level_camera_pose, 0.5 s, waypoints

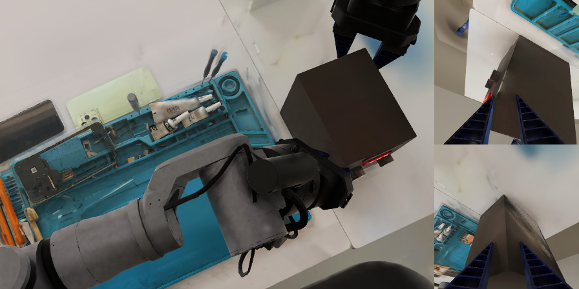R 214 835 335, -10 96 -26, 93 0 -36, 42. L 174 839 178, 52 82 24, -73 28 62, 34. Camera 993, 0 97 24, 100 0 0
R553709334490596474593500464042 L543710294552582524427528562034

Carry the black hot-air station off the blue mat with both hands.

R554699335490595470594499466090 L543700293552581528426526562087
